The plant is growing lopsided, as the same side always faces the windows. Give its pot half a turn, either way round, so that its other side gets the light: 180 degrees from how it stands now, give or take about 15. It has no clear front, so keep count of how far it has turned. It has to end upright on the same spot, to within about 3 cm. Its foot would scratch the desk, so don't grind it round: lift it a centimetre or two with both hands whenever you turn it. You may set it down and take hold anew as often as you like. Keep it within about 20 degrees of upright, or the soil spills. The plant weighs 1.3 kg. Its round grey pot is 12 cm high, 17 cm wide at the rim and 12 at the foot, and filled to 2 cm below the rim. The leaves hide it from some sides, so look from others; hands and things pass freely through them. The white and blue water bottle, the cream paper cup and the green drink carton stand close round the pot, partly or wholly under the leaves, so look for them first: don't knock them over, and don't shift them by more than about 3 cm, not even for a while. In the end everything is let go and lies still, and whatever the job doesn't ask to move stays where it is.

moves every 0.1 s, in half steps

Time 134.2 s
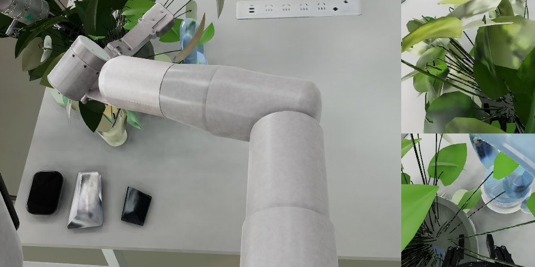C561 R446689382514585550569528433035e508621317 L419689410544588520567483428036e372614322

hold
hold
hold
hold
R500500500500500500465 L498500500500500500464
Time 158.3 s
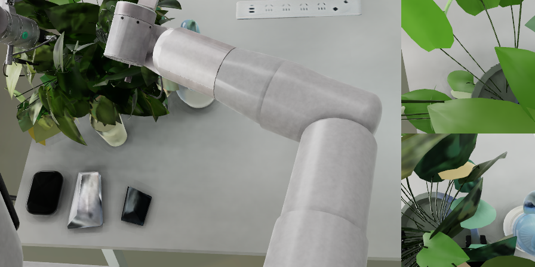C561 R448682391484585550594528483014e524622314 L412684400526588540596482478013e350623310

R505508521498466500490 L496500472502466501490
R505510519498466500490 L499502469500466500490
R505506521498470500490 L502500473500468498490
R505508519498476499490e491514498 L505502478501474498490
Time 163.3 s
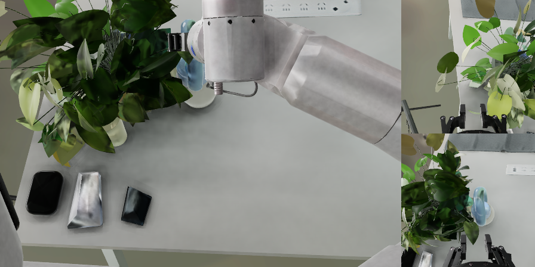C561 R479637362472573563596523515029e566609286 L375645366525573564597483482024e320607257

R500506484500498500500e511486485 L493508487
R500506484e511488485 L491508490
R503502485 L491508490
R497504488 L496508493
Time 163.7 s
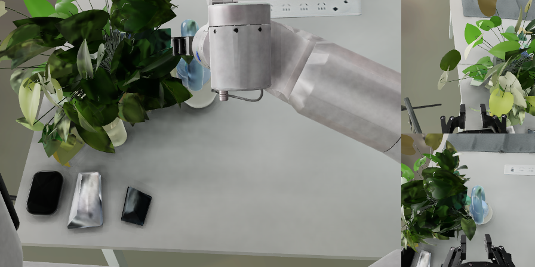C561 R480637360473572564596523515029e567608284 L373644365525573564597483482024e320607255

R494508491 L499508494
R492506494 L503508495
R492504494 L503508495
R492506494e501494498 L503508495
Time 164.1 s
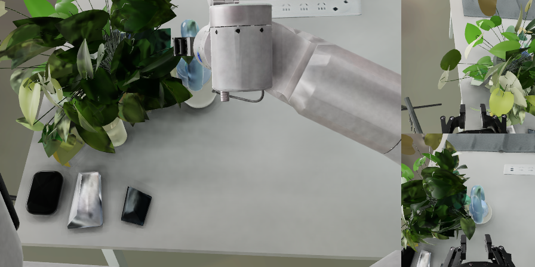C561 R480637360473572563596523515029e567609284 L373645364525573563597483482024e320606254

R490508492e501492498 L501508496
R495504495 L501506498
hold
hold
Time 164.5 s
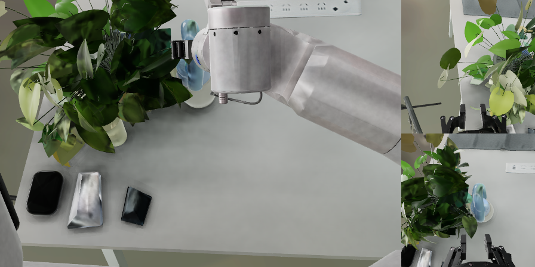C561 R480638360472573563596523516029e567609284 L373645364525574563597483482024e320606254

hold
hold
hold
hold
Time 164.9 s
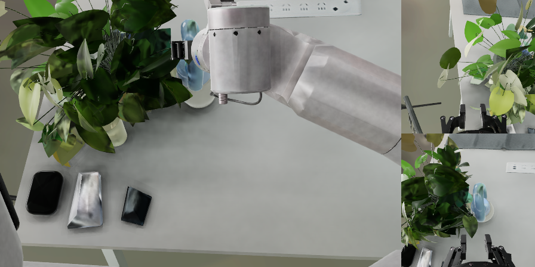C561 R479638359472573563596523516029e567608284 L373645364525574563597483482024e320606254

hold
hold
hold
hold
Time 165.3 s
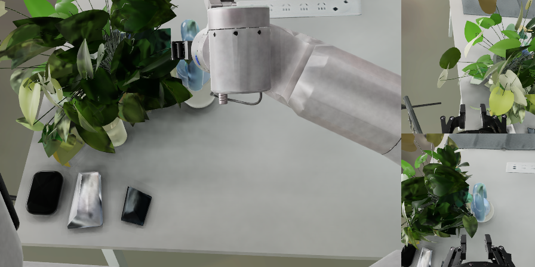C561 R479638359472573563596523516029e567608284 L373645364525574563597483482024e320606254

hold
hold
hold
hold
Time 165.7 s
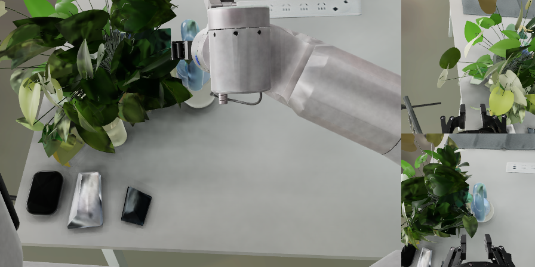C561 R479638359472573563596523516029e567608284 L373645364525574563597483482024e320606255

done
